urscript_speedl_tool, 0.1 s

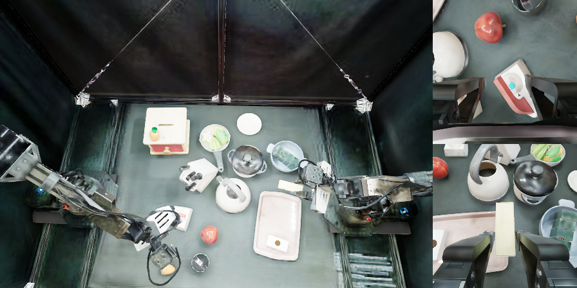R 244 874 232, -65 74 20, 28 -2 96, 26. L -141 882 113, 43 90 8, -73 40 -55, 47. Camera 1015, -1 91 40, 100 1 0

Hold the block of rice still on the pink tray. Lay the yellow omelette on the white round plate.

speedl(in_tool([0.007, 0.014, 0.006, 0.04, 0.01, -0.04]), a=5) # right
rq_move(255) # right
speedl(in_tool([-0.104, 0.000, 0.002, 0.03, -0.13, 0.26]), a=5) # left
rq_move(57) # left
